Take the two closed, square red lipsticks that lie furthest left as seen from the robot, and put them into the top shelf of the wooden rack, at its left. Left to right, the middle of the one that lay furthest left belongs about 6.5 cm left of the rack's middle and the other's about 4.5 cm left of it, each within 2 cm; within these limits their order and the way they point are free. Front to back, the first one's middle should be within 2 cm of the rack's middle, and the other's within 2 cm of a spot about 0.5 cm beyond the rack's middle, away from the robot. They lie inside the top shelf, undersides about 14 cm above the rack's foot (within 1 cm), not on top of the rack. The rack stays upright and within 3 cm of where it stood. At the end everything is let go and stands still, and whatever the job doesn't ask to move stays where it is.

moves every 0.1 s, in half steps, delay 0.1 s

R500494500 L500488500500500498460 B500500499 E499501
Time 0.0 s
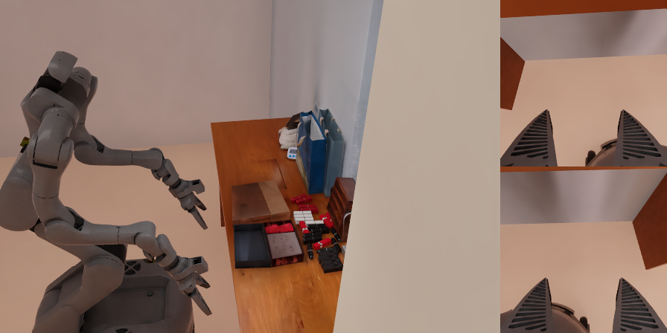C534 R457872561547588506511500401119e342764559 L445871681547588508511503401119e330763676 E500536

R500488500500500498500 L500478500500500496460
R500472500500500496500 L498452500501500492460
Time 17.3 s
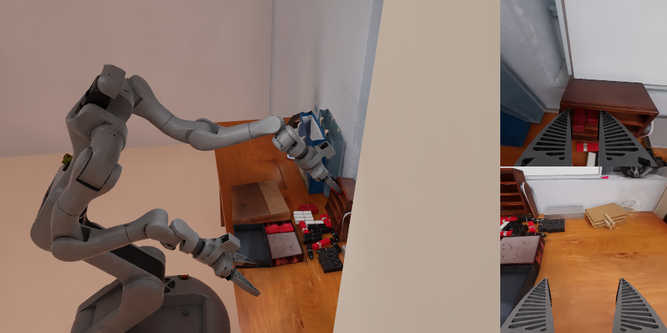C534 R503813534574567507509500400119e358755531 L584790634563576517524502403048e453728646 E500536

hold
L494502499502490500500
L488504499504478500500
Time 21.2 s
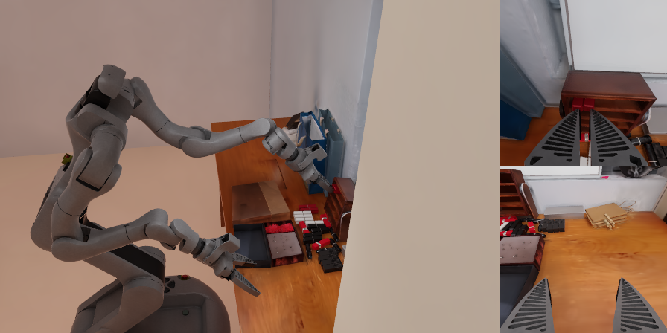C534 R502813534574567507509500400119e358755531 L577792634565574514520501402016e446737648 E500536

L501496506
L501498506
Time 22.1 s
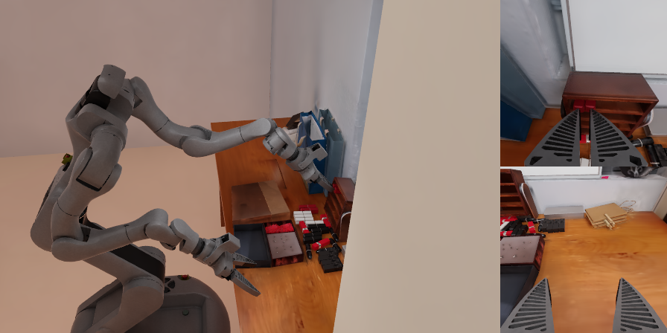C534 R502813534574567507509500400119e358755531 L577792635566574515520502402016e446737648 E500536

hold
L490496497
L480494496500500496500
L455490490501500492540
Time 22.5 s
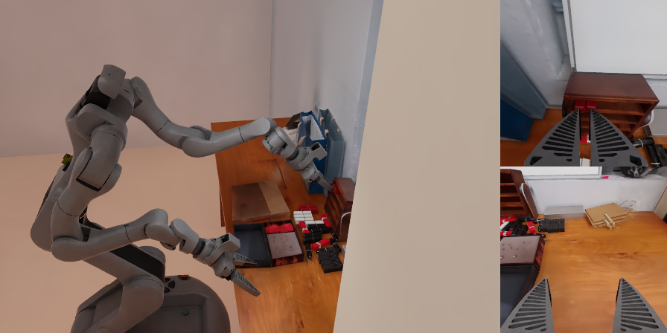C534 R502813534574567507509500400119e358755531 L577791635566573515521502402016e445738648 E500536

L433490483501502490540
L430492477501502492528
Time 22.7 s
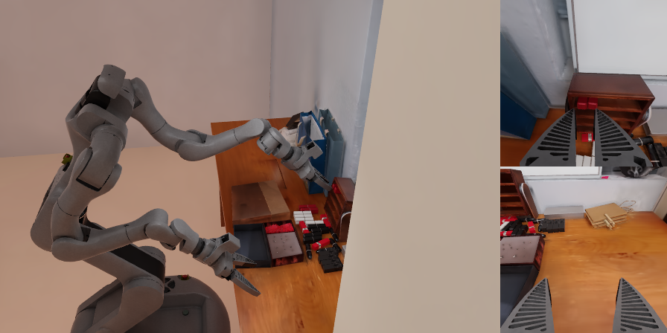C534 R503813534574567507509500400119e358755531 L573788635569570516521502402041e440743647 E500536

L434496479501502492510
L454498481499502494505
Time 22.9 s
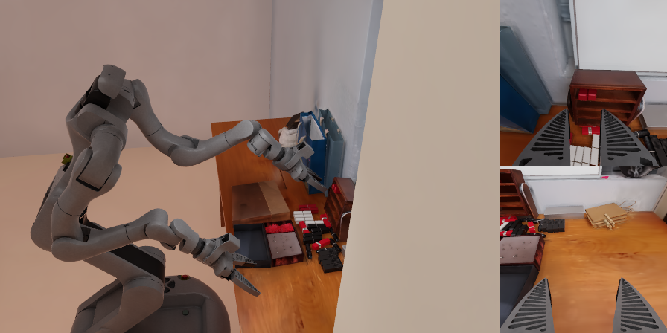C534 R503813534574567507509500400119e358755531 L567787634571568517521502402057e433748646 E500536

L467502487
L483502492
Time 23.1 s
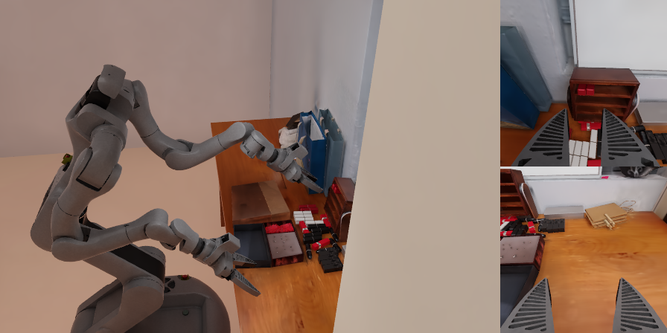C534 R503813534574567507509500400119e358755531 L563786632573566517521502402059e429751646 E500536

L491502493
L495502493
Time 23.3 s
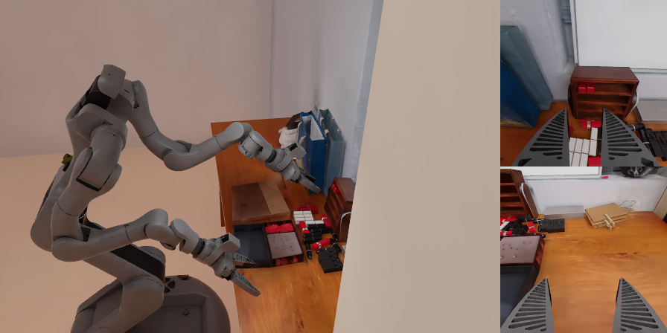C534 R503813534574567507509500400119e358755531 L562786632573566517521502402059e428752646 E500536

L497502494
L497502494
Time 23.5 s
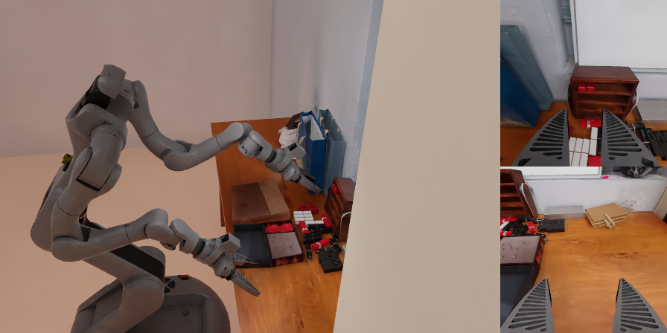C534 R503813534574567507509500400119e358755531 L561786632573566517521502402059e428752646 E500536

L497502494
L498502498
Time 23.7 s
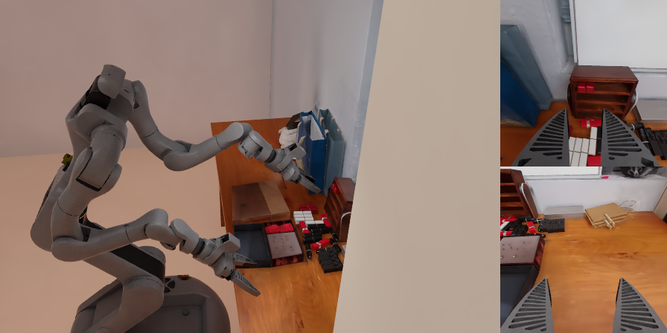C534 R503813534574567507509500400119e358755531 L561787632573567516520501402059e428752646 E500536

hold
hold
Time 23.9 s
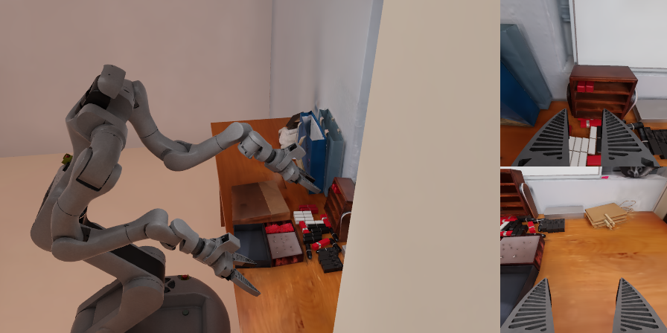C534 R503813534574567507509500400119e358755531 L561787632573567516520501402059e428752645 E500536

hold
hold
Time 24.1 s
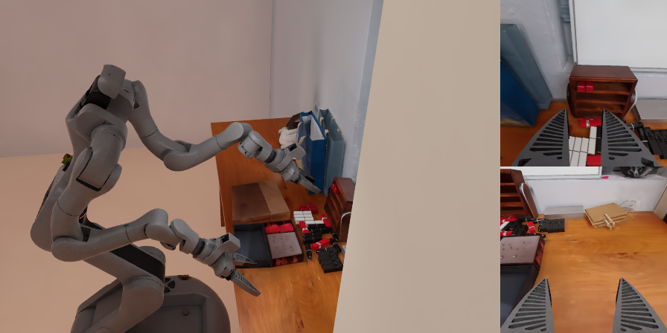C534 R503813534574567507509500400119e358755531 L561787632573567516520501402059e428752645 E500536

hold
hold
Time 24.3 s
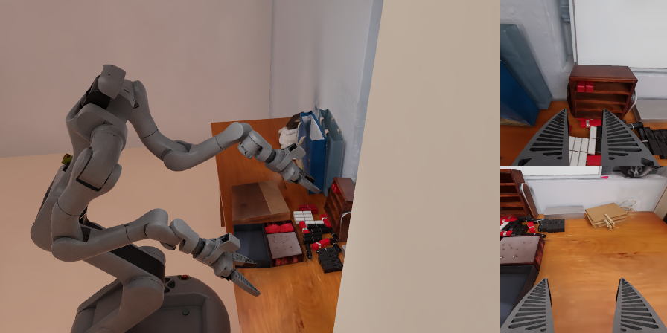C534 R503813534574567507509500400119e358755531 L561787632573567516520501402059e428752645 E500536

hold
hold
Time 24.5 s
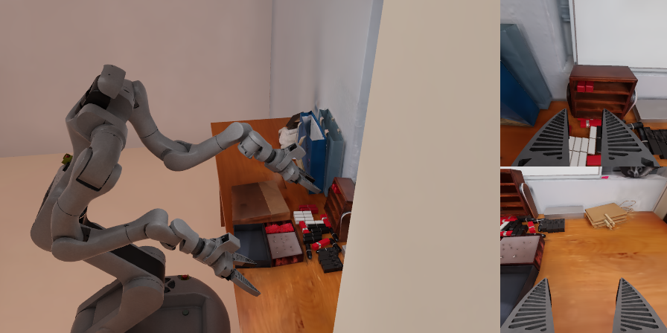C534 R503813534574567507509500400119e358755531 L561787632573567516520501402059e428752645 E500536

hold
hold
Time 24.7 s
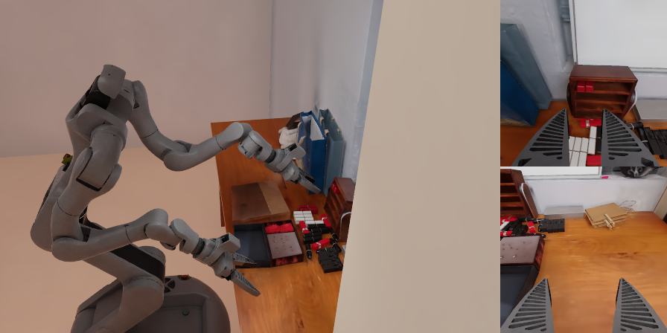C534 R503813534574567507509500400119e358755531 L561787632573567516520501402059e428752645 E500536

hold
hold
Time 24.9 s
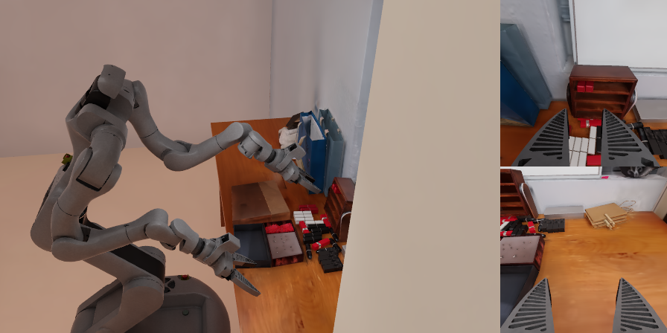C534 R503813534574567507509500400119e358755531 L561787632573567516520501402059e428752645 E500536

done
